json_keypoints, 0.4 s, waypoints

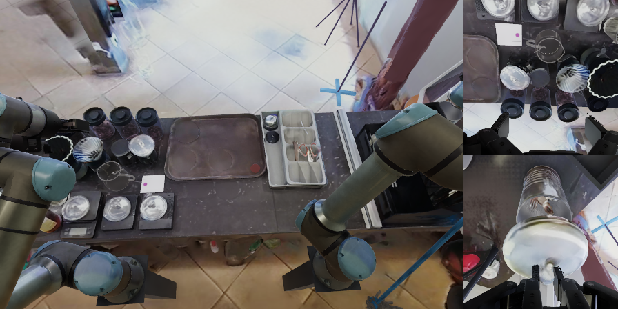R 556 -954 315, 33 -47 -82, 82 57 0, 19. L 372 448 415, 46 1 -89, -2 100 0, 88. Camera -103 1 1059, 50 -3 -87, -5 -100 0
{"right": {"points": [516.7, -898.0, 413.2, 540.0, -965.1, 314.6, 571.7, -942.8, 314.5]}, "left": {"points": [317.2, 447.0, 521.7, 370.7, 502.0, 414.9, 373.3, 394.4, 415.0]}}

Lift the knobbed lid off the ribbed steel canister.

{"right": {"points": [516.3, -896.5, 477.1, 547.6, -958.7, 378.9, 564.0, -947.2, 378.8]}}
